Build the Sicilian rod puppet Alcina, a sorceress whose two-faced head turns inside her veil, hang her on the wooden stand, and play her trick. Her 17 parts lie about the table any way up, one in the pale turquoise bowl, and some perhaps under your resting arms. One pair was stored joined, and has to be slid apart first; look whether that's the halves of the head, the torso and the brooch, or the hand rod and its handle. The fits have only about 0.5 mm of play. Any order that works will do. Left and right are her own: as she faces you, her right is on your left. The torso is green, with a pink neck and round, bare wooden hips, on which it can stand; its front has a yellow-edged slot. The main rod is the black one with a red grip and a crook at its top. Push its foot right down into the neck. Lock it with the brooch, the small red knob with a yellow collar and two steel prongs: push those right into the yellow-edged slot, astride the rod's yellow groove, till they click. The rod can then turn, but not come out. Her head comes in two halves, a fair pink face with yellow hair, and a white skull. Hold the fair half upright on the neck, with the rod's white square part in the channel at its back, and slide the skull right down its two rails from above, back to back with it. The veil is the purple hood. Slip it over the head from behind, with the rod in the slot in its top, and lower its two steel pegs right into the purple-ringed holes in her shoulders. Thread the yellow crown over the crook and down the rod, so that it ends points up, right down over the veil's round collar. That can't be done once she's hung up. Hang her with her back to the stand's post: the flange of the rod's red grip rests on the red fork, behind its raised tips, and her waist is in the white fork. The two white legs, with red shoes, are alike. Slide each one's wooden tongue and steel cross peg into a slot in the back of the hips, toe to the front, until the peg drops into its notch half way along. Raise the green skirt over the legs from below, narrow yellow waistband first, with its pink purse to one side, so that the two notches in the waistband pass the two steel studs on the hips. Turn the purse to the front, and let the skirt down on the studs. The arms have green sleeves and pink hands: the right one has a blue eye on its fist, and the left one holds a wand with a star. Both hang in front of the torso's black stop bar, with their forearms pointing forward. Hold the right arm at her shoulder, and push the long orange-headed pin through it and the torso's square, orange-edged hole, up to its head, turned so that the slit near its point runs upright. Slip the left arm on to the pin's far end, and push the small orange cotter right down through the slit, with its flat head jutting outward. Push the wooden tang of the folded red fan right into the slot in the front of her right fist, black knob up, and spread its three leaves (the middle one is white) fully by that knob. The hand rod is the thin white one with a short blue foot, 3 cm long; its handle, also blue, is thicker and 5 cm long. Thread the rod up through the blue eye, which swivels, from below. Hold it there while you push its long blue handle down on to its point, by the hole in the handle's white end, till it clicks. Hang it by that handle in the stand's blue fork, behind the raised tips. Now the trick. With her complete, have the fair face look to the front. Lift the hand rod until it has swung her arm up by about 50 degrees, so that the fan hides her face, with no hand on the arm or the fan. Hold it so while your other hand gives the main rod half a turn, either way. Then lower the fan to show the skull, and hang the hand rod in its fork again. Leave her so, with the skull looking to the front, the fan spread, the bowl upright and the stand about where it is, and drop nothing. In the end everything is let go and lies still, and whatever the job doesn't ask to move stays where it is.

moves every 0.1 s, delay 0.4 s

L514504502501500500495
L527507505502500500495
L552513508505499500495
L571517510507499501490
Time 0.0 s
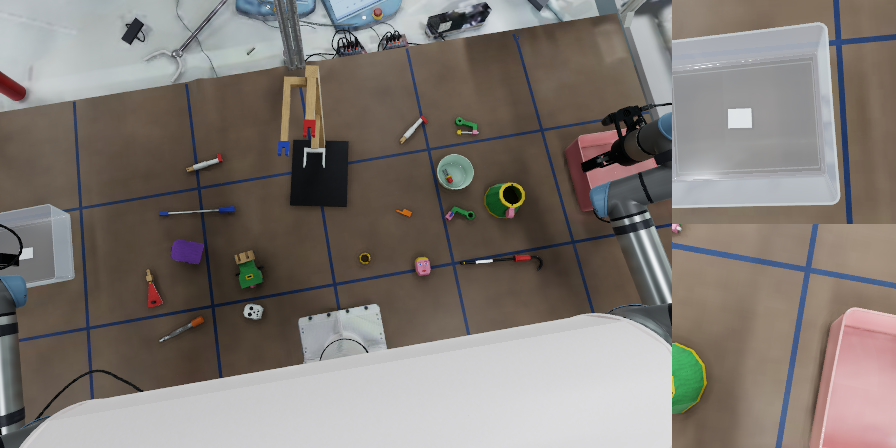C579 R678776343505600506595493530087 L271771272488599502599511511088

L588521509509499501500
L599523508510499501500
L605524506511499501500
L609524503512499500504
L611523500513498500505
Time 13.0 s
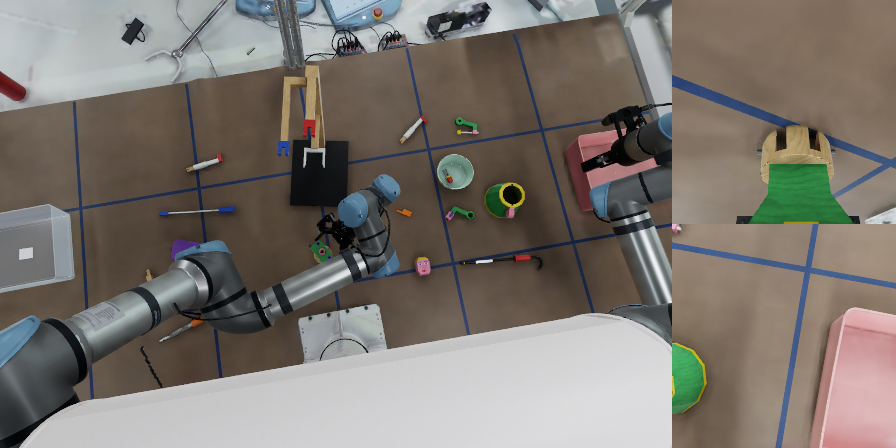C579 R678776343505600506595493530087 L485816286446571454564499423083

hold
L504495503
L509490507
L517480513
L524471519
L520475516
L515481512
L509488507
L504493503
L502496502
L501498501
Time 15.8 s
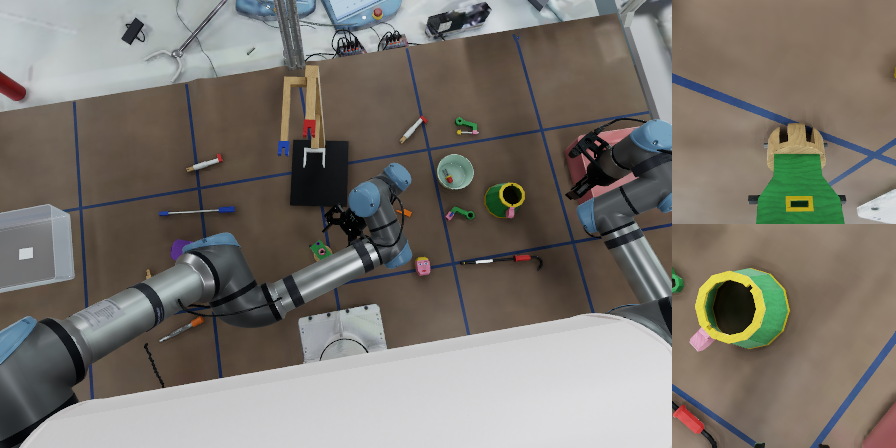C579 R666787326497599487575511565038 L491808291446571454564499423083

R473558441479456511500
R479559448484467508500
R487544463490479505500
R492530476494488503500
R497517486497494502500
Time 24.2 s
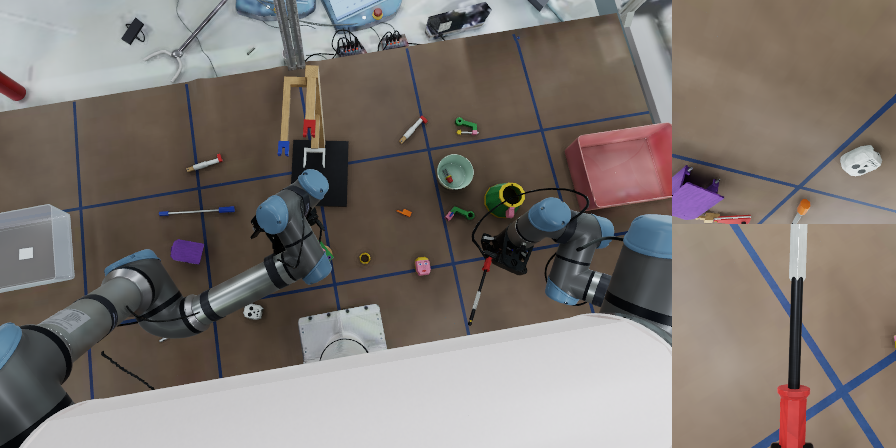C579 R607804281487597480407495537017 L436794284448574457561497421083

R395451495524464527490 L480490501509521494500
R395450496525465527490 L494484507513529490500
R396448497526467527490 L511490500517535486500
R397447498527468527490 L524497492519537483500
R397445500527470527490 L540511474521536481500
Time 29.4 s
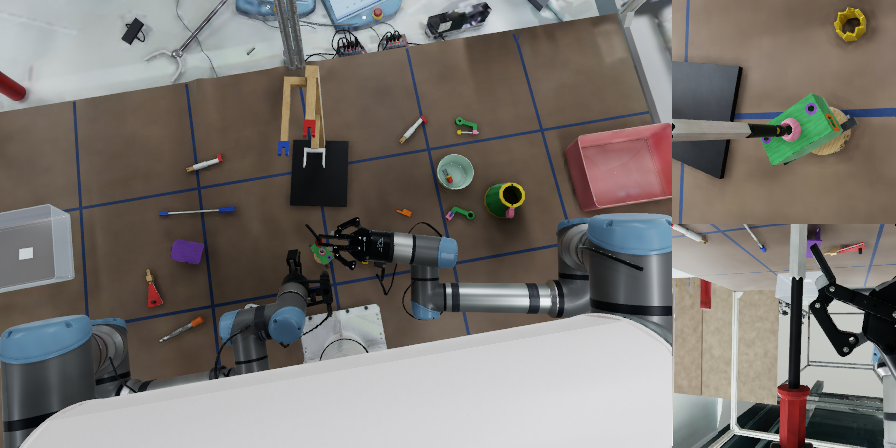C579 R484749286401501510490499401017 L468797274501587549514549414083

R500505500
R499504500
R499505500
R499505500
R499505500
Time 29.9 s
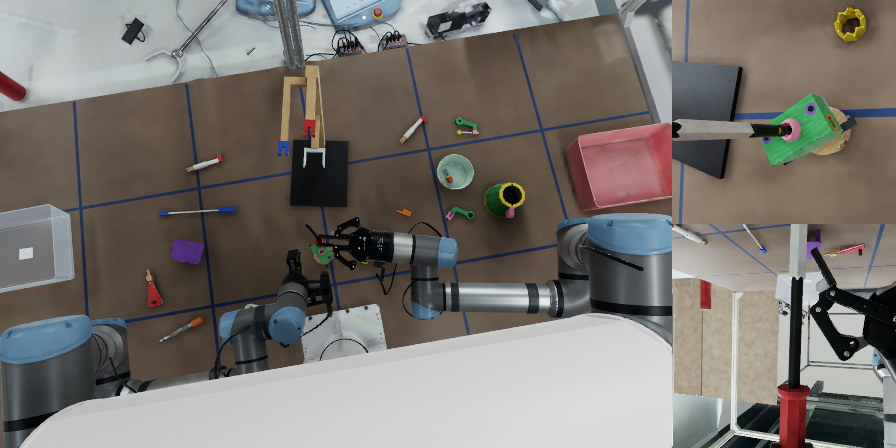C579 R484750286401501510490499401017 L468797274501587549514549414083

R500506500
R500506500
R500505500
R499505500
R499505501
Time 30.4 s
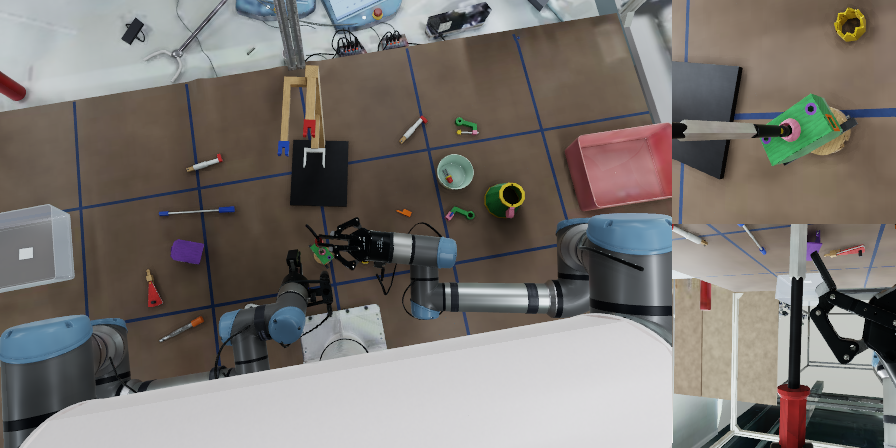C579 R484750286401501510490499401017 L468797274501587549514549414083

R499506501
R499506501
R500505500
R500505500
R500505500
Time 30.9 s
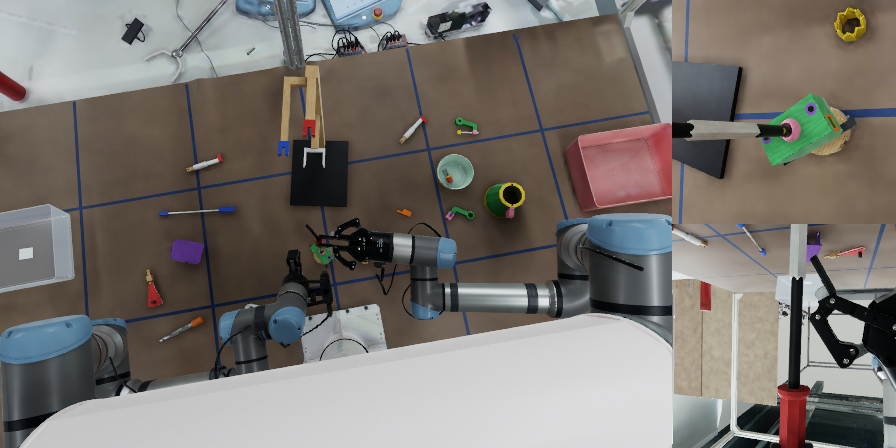C579 R484751286401501510490499401017 L468797274501587549514549414083

R500506500
R500506500
R499506500
R499506500
R499506500
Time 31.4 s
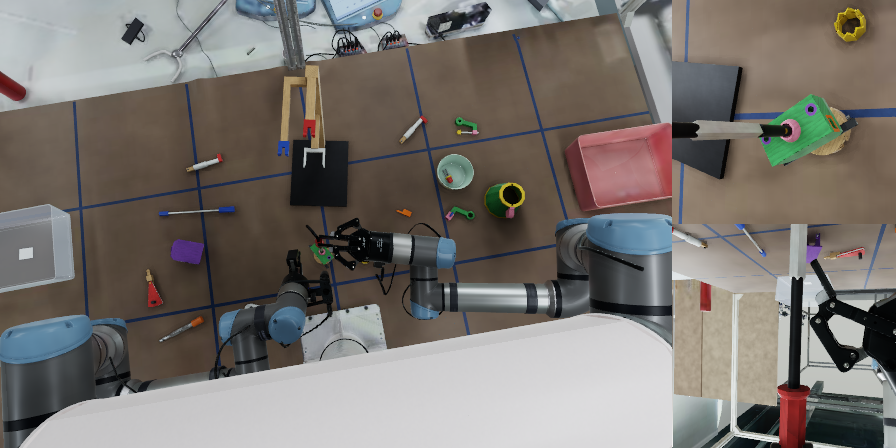C579 R484752286401501510490499401017 L468797274501587549514549414083

R499506500
R500507500
R500507500
R500507500
R499506500
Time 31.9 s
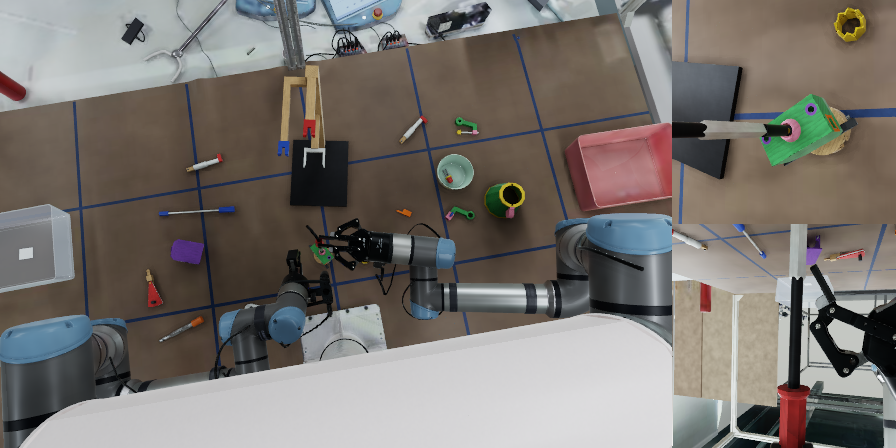C579 R484754286401501510490499401017 L468797274501587549514549414083

R499506500
R499506500
R499505500
R500505500
R500505500
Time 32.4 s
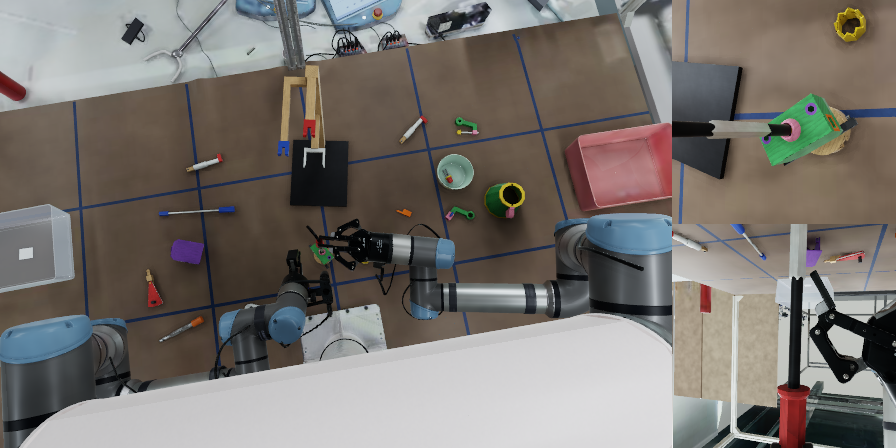C579 R484755286401501510490499401017 L468797274501587549514549414083

R500506500
R500506501
R499507501
R499506500
R499506500
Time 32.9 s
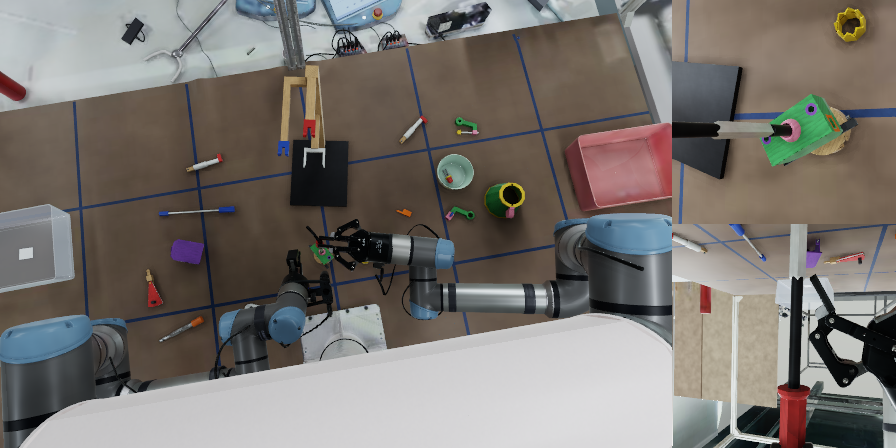C579 R484756286401501510490499401017 L468797274501587549514549414083

R500506500
R500506500
R500506500
R499506500
R499506500
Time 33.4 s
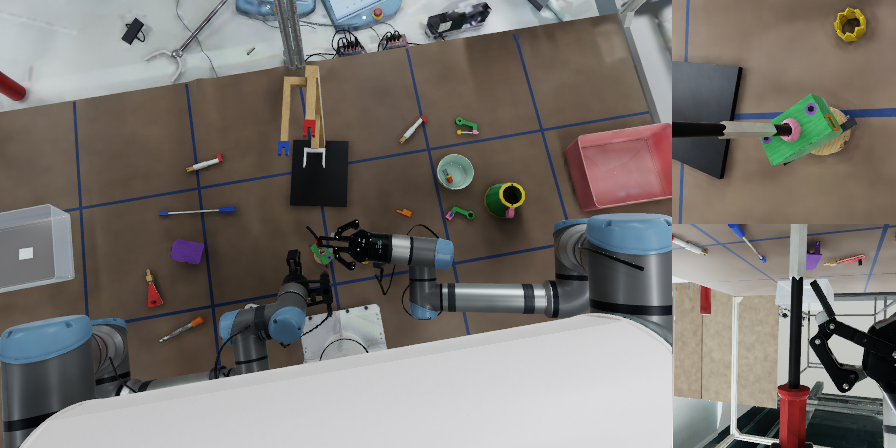C579 R484757286401501510490499401017 L468797274501587549514549414083

R499506500
R499506500
R500506500
R500505500
R500505500
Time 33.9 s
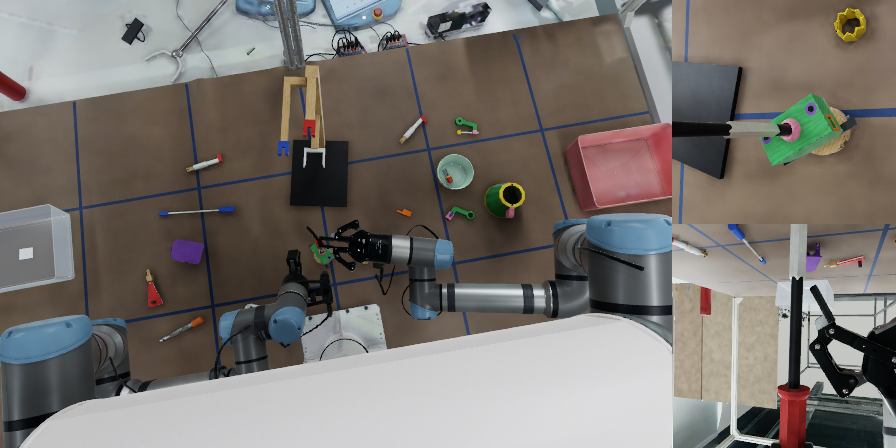C579 R484758286401501510490499401017 L468797274501587549514549414083

R500506500
R499506500
R499506500
R499506500
R500506500
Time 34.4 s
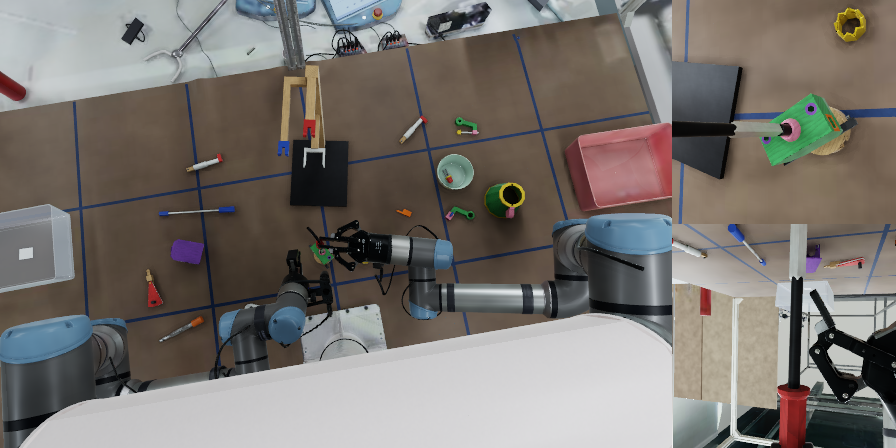C579 R484759286401501510490499401017 L468797274501587549514549414083

R500505500
R500506500
R500506500
R499506500
R499505500
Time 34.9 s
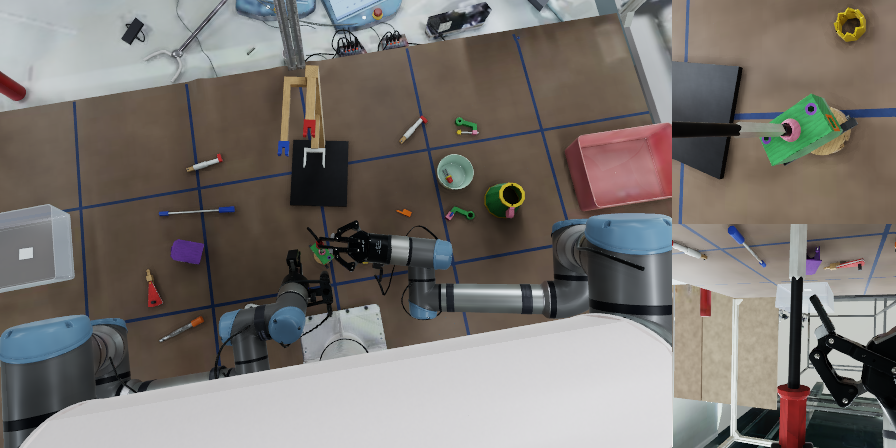C579 R484760286401501510490499401016 L468797274501587549514549414083

R499505500
R499505500
R500505500
R500505500
R500505500
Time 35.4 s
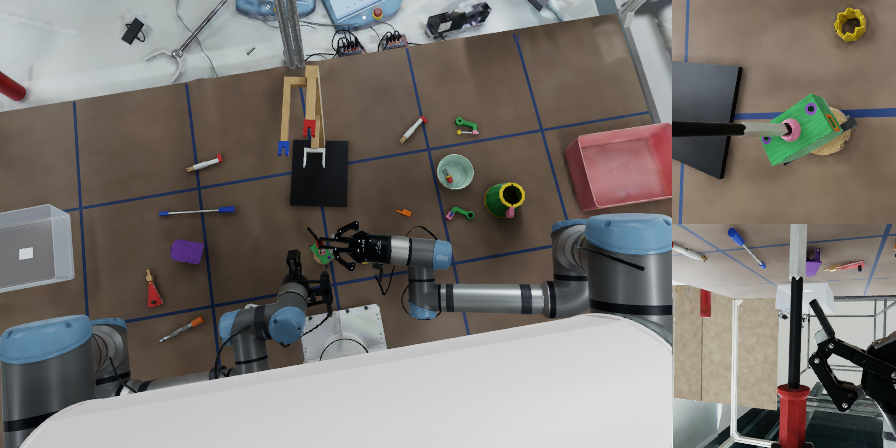C579 R484761286401501510490499401016 L468797274501587549514549414083

R500505500
R499504500
R499503500
R499503500
R499503500
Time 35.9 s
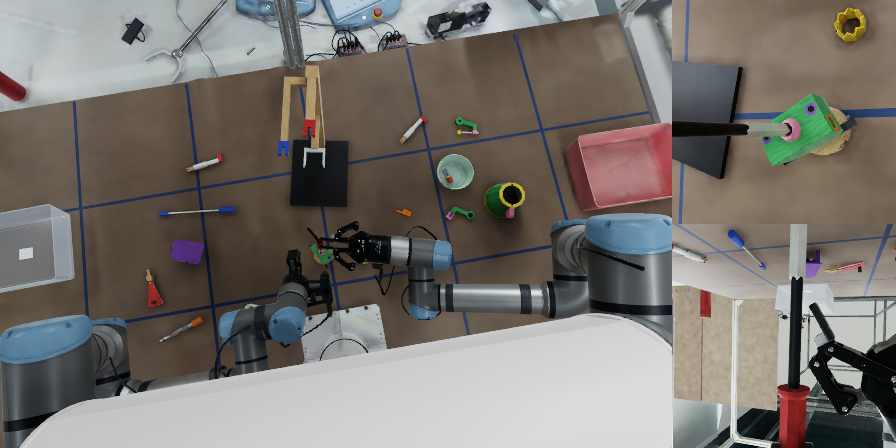C579 R484762286401501510490499401016 L468797274501587549514549414083

R500503500
R500503500
R500500500
hold
R500499500
R500498500
R500497500
R501497500
R501497500
R501497500
R501497500
R500498500
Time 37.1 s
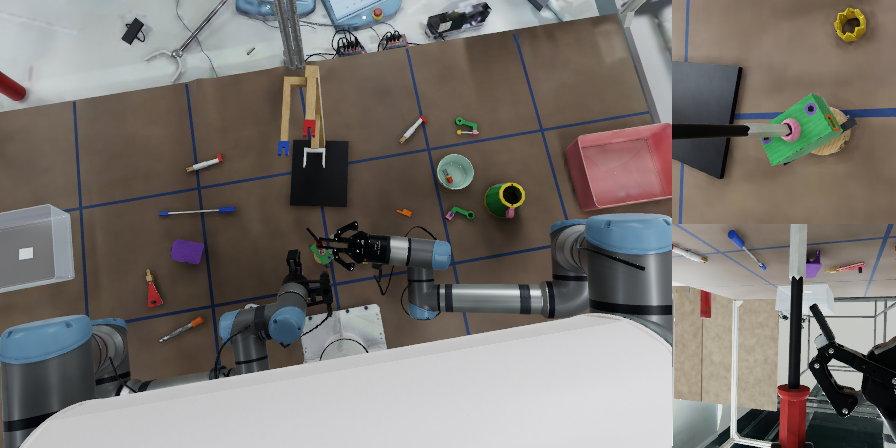C579 R483762286401501510490499401016 L468797274501587549514549414083

R500498500
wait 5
R500500501500500501514
R500500501500500501514
R500500500500500501514
R500502500500500500514
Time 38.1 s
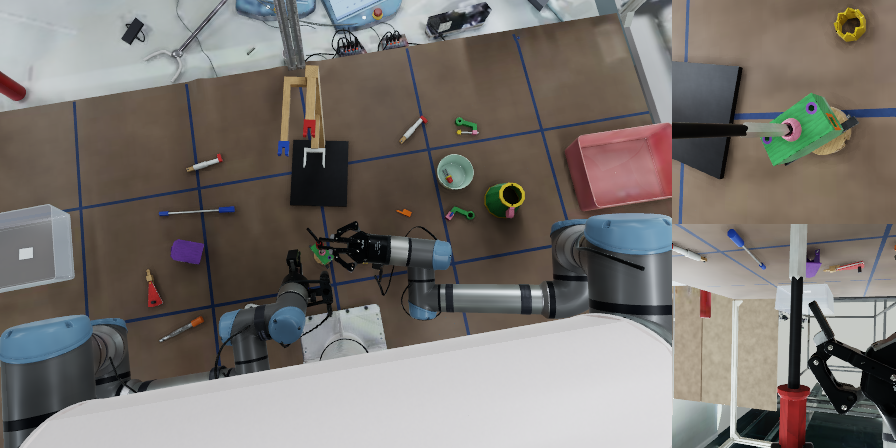C579 R484762285401501510490499401017 L468797274501587549514549414083

R500502500500500500511
R500502500
hold
hold
hold
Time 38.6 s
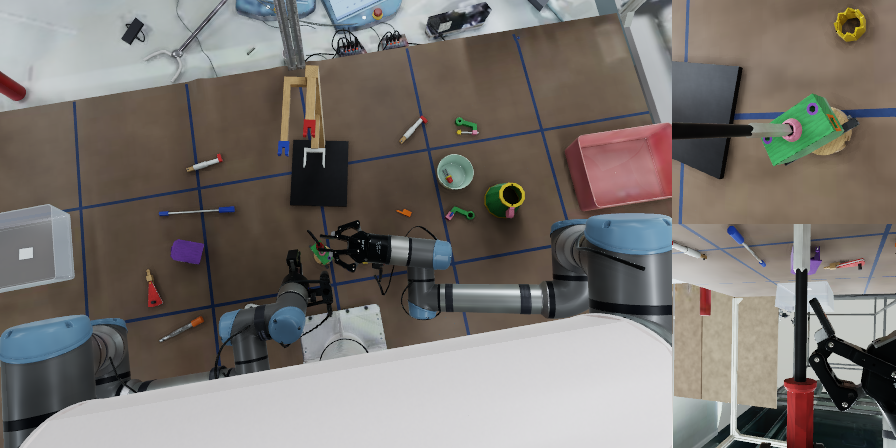C579 R484761286401500510490499401031 L468797274501587549514549414083

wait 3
R508500499
R516500498
R530499497
R542497495
R536497496
R527497497
R516498498
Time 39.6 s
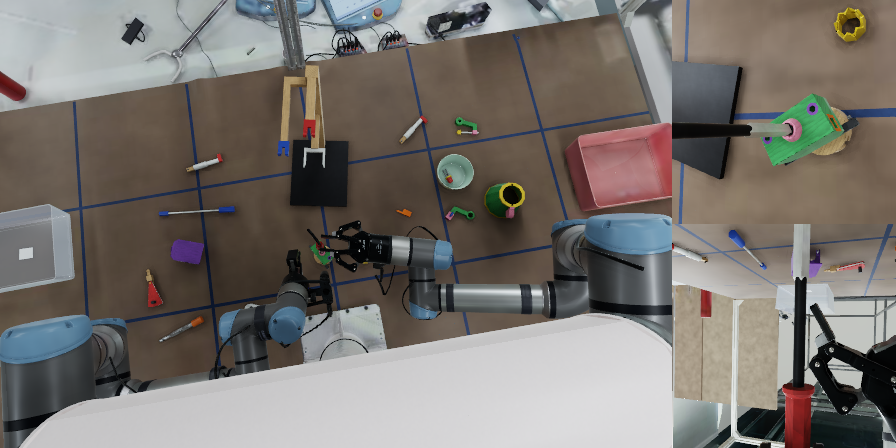C579 R485762286401501510490499401031 L468797274501587549514549414083

R508498499
R503498499
hold
R498499500
R497500500
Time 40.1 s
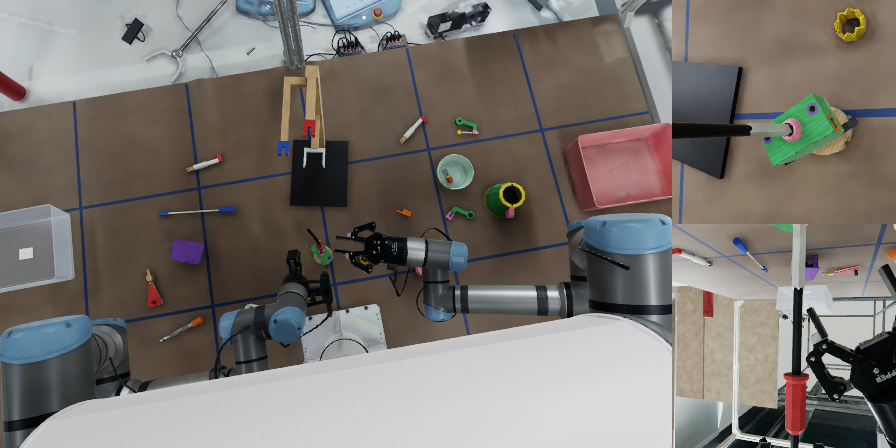C579 R494762285401501510490499401031 L468797274501587549514549414083

R497500500
R497500500
R498501500
R499502500
R500502500
R500502501
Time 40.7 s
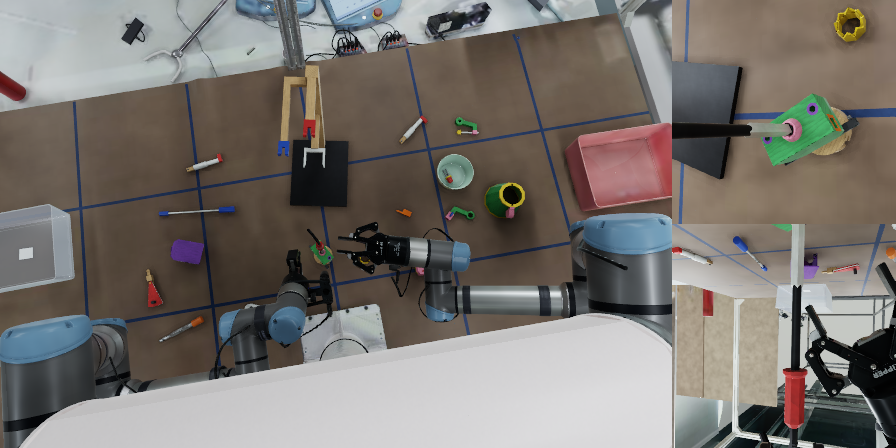C579 R495761284401500510490499401031 L468797274501587549514549414083

R501502501
hold
hold
hold
hold
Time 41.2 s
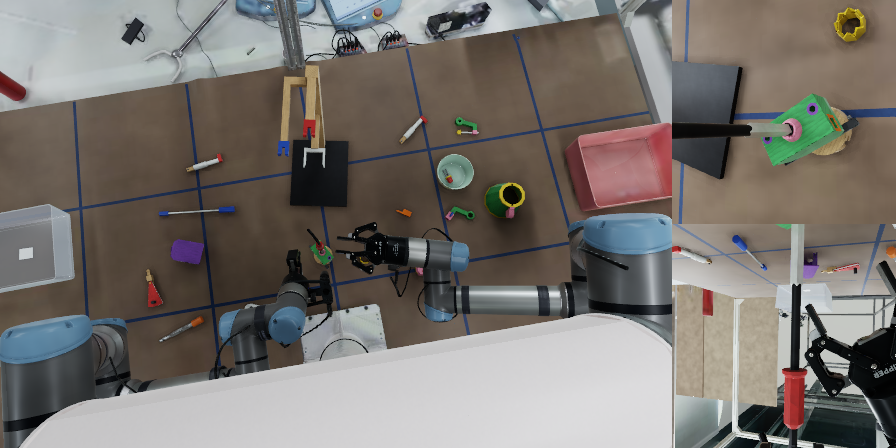C579 R495761284401500510490499401031 L468797274501587549514549414083

hold
R511505508498502498490
R521510516497503497490
R539516529494507492490
R553520541492510489490
R566522550489513485500
R575524556487516482500
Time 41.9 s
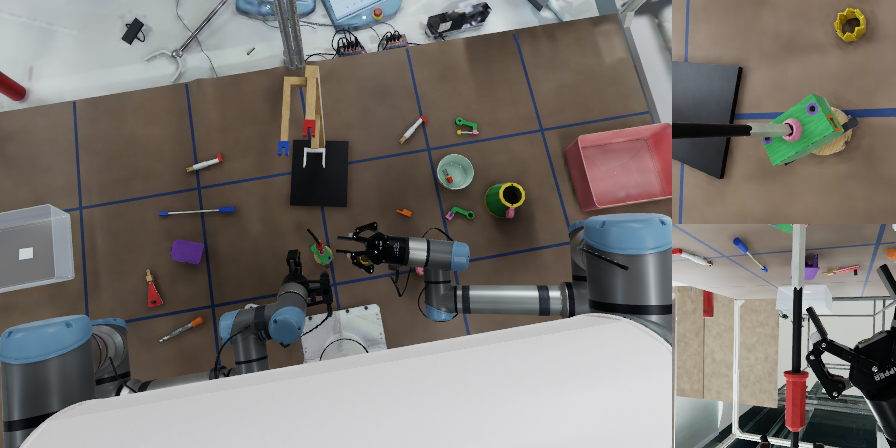C579 R496762285401501510490499401031 L468797274501587549514549414083

R581524560485518480500
R584524562484519478500
R586523563483521476500
R586523563482521475500
R587523562481522474500
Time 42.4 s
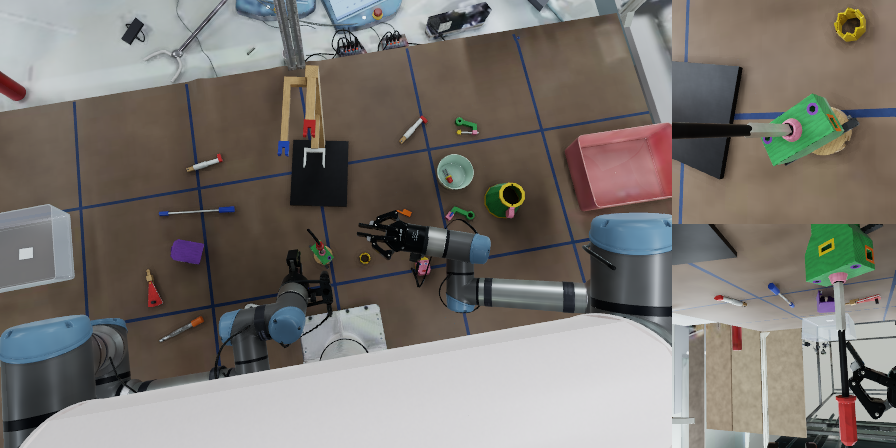C579 R512769297403515520479492403021 L468797274501587549514549414083

R587524562480523473500
R588525562479524472500
R588526561479525471500
R587528560478526470500
R586530559478527470500
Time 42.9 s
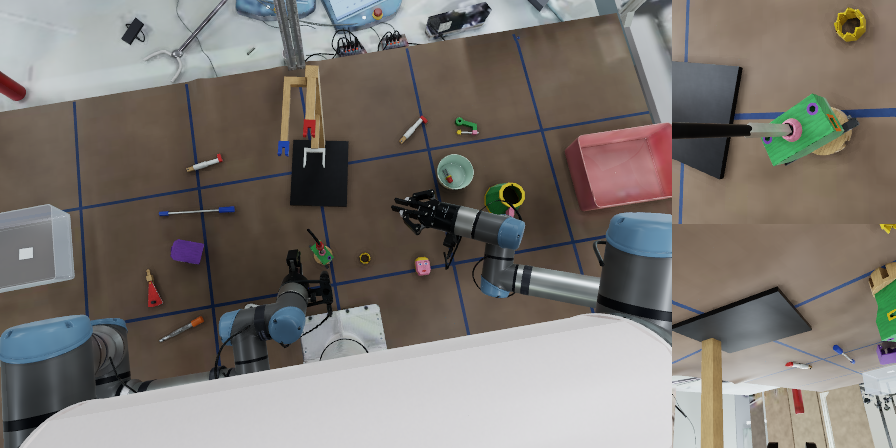C579 R537777317417543534456483412021 L468797274501587549514549414083

R583534557477527470500
R580538555477528469500
R570545549477527470500
R563553545477527470500
R548560534481522475500
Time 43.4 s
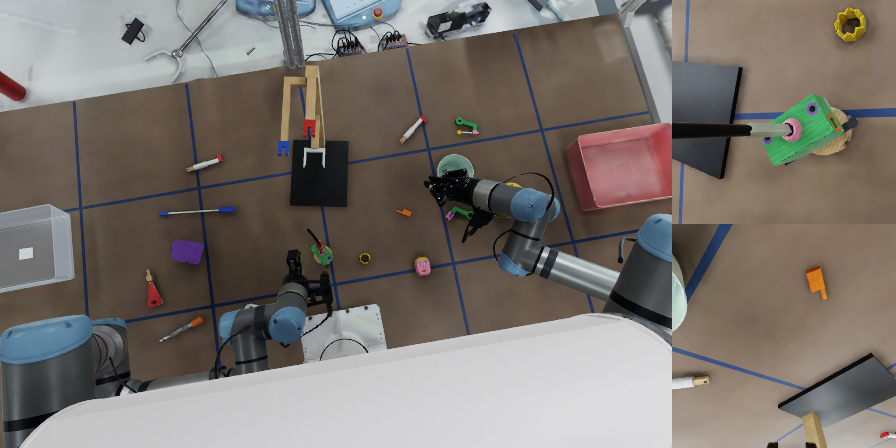C579 R564787336445574539430484431021 L468797274501587549514549414083

R533563524485517480500
R519548514491511487500
R509533508495507492500
R503519503497503496500
R500510501499502498500
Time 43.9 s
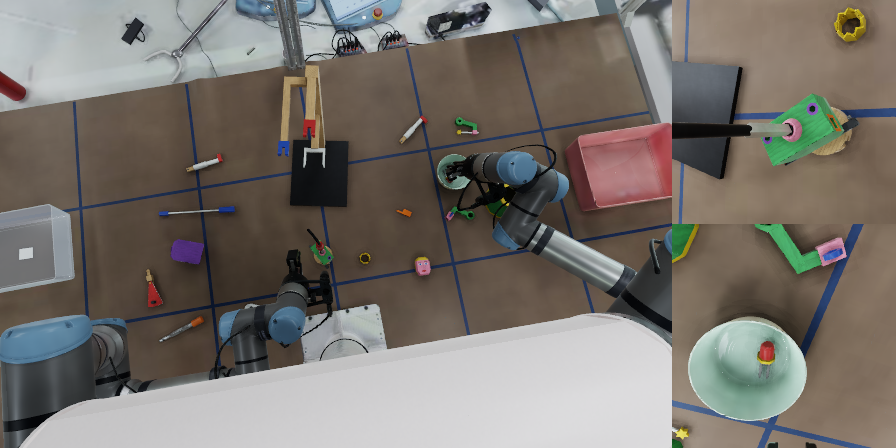C579 R585802350481594530411496455021 L468797274501587549514549414083

R499505500
R499502499
hold
hold
hold
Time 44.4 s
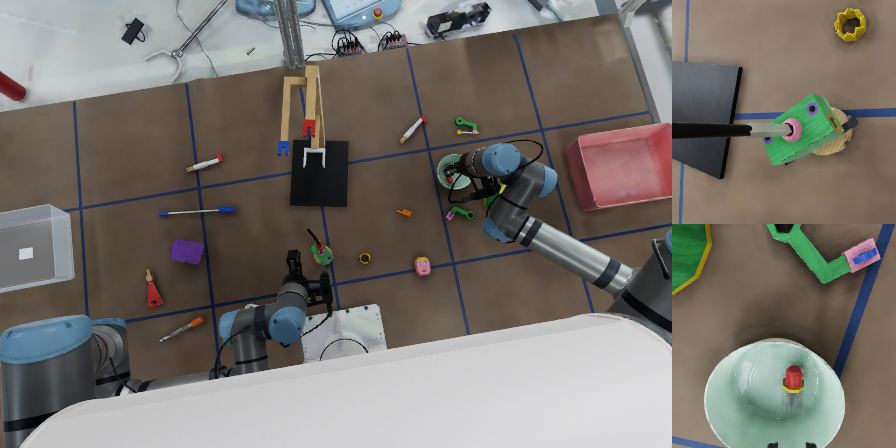C579 R588811353491596525407501463021 L468797274501587549514549414083

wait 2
R500510499495500499508
R500520498491501497508
R501530497485502495508
R503537497481503493508
R503538498481503493500
R503538498483502494500
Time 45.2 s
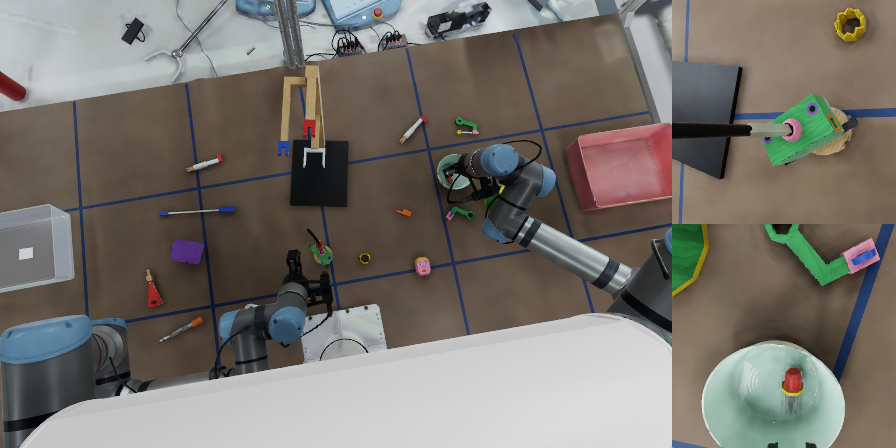C579 R588813353492597524407501463021 L468797274501587549514549414083

R502534499488502496500
R502530500492501497500
R502524501496501499500
R501520501
R500516500
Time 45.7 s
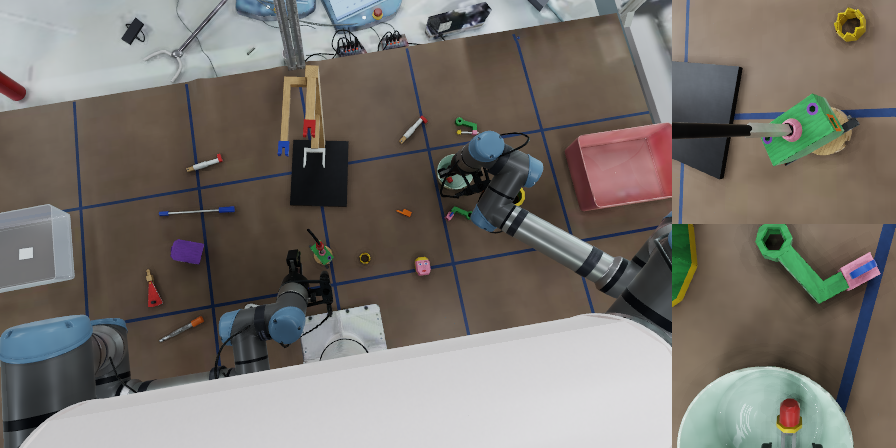C579 R588823351498600507406501465029 L468797274501587549514549414083

R500513500
R501509500
R501506500
R501504500
R501503500
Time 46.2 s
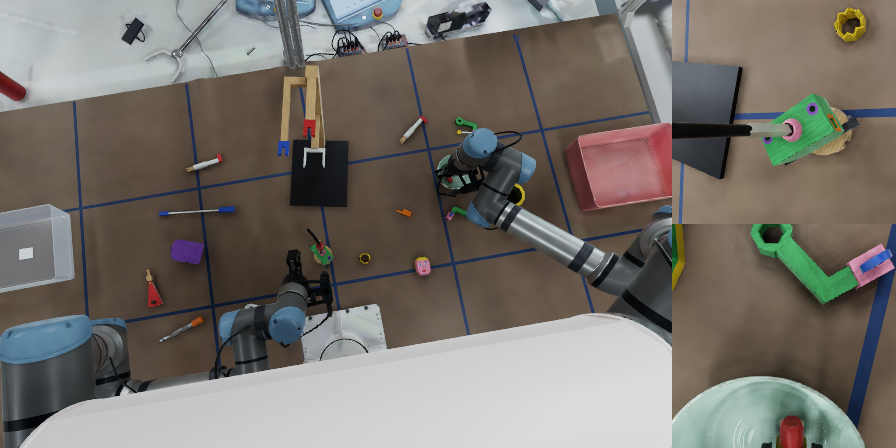C579 R589830352500600502406501465029 L468797274501587549514549414083

R501502501
hold
R500501501500500499471
R500500500500500500471
R500500500500500500471
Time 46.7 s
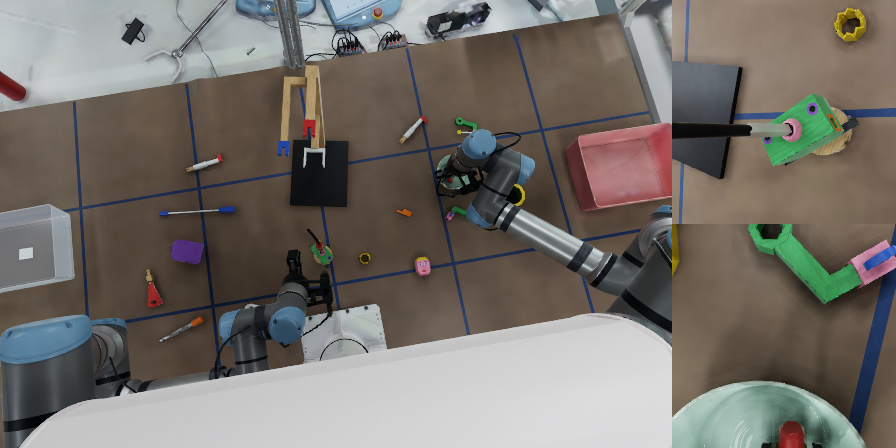C579 R589832351500600502406500466029 L468797274501587549514549414083

hold
R500500500500500500479
R500500500500500500479
R500500500500500500479
hold
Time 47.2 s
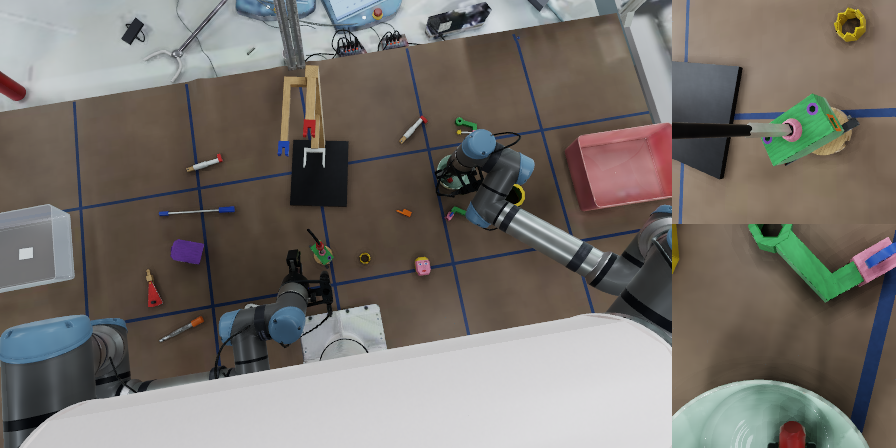C579 R589832352500600502406501466021 L468797274501587549514549414083

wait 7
R500487500
R500475500
R495455498500499500490
R490437497500498500490
R469445486500494500490
R450458475500491500490
R436482465500490500490
R426502458499489501490
R432517460499490501490
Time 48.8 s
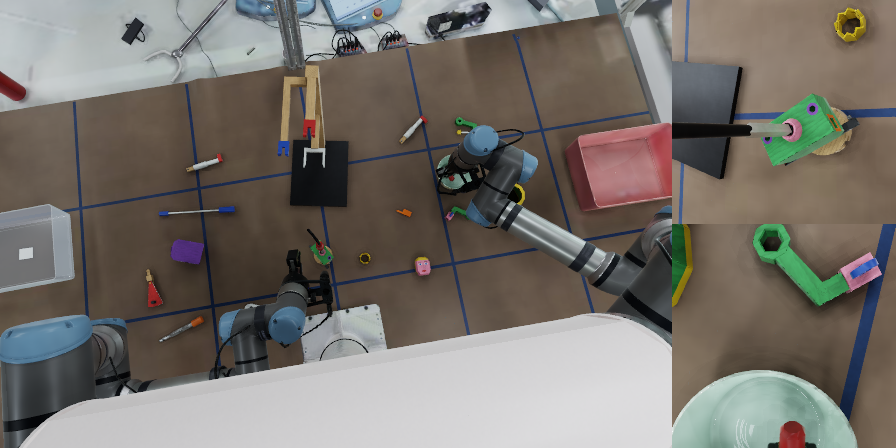C579 R588824351500600502406501465021 L468797274501587549514549414083

R440527464499491501490
R456531472500493501490
R470535481500494501490
R482532488500496500490
R490528493
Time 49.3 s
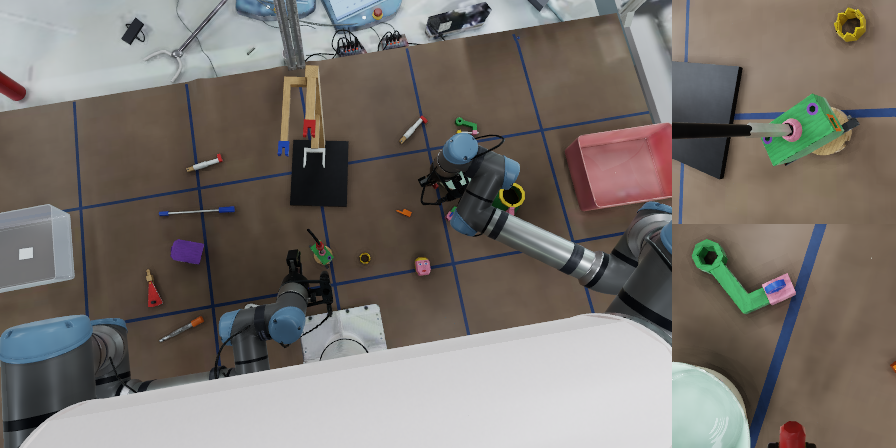C579 R570819342500600501410501456021 L468797274501587549514549414083

R495523496
R497519498
R498513499
R499508500
R499504500
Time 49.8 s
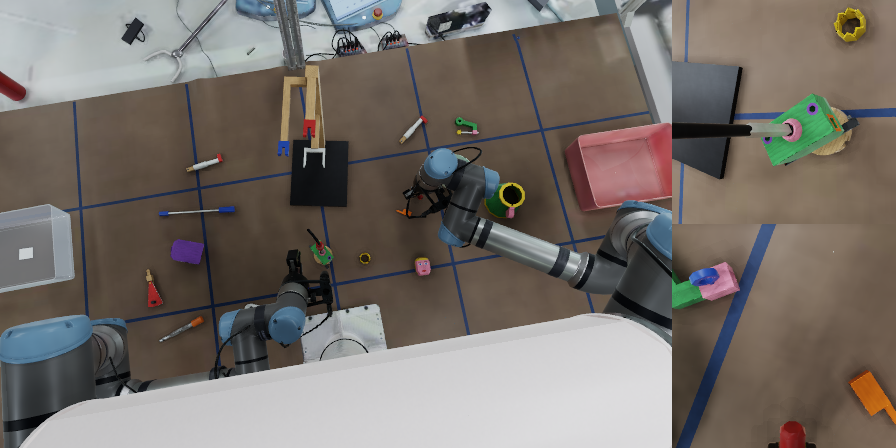C579 R561828336500600501413500451021 L468797274501587549514549414083

hold
hold
hold
hold
hold
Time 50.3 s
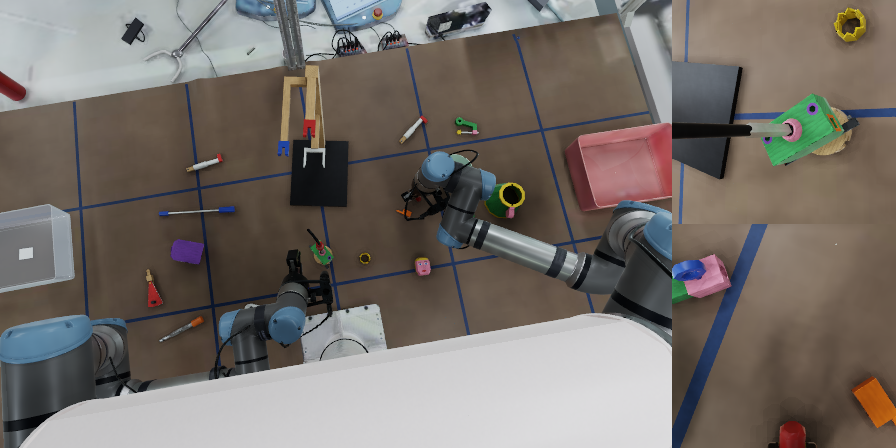C579 R561832335500600501413500450021 L468797274501587549514549414083

R500499500500500500514
R500499500500500500514
R500499500500500500514
R500499500500500500514
R500499500500500500512
hold
